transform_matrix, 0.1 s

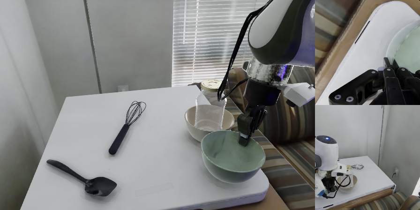R 488 6 71, 0 23 -97, 0 97 23, 4. Camera 321 471 447, 63 -58 -51, -69 -73 -2
matrix: -1.000 0.003 0.000 0.488 0.002 0.974 0.227 0.006 0.001 0.227 -0.974 0.071; gripper: 0.004

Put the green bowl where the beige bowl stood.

matrix: -0.998 0.054 0.014 0.499 0.055 0.975 0.215 0.044 -0.002 0.216 -0.976 0.101; gripper: 0.000
